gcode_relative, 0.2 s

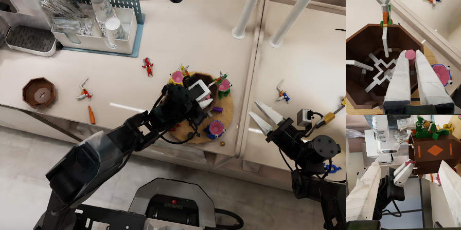R 427 -169 209, 64 76 -9, -6 -6 -100, 70. L 441 -28 192, 59 -61 -53, -71 -70 1, 12. Camera 164 24 935, 27 5 -96, 17 -99 0

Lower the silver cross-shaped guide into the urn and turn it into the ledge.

T1 G91 G1 X0.0 Y0.0 Z0.0 A0.0 B0.0 C0.0 S70.1
T2 G91 G1 X2.5 Y-3.0 Z-1.6 A0.0 B0.1 C6.4 S0.0
